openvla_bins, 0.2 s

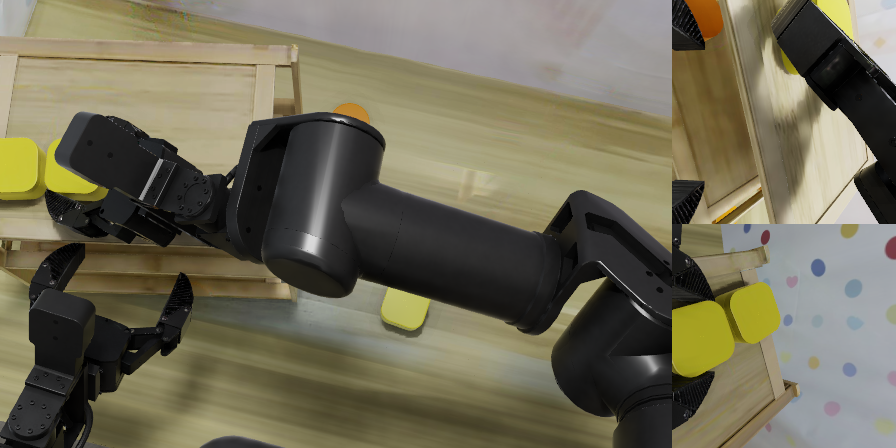R -260 -55 935, -71 -21 67, 42 -89 16, 61. L -214 35 1006, 23 -67 71, 95 30 -3, 105. Camera 1207, 0 -18 -98

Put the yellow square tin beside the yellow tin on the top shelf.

128 128 128 128 128 128 101 128 128 128 128 128 128 255
